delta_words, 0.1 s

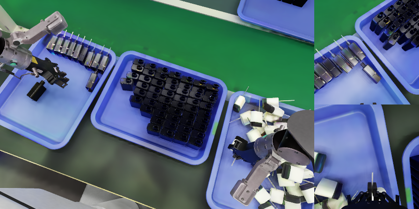R 244 707 99, -17 99 1, -81 -15 56, 2. L -294 659 338, 38 92 11, 51 -11 -85, 18. Camera 763, 0 94 35, 100 0 0

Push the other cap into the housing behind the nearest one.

R left 3 up 2 near 13 ccw 4 tipright 2 close 2 L right 14 down 1 away 1 tipaway 1 cw 4 tipright 3 close 1
